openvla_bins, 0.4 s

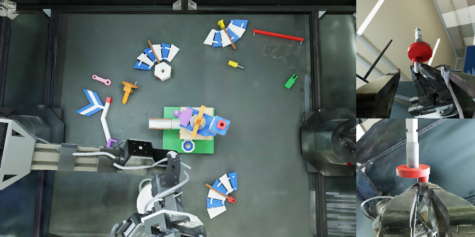R 46 272 275, -98 16 -15, 4 -53 -84, 8. L 24 254 304, 19 76 -62, 47 49 74, 55. Camera 694, -2 -9 -100

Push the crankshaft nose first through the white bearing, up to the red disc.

128 128 128 128 128 128 0 130 146 115 128 133 125 235
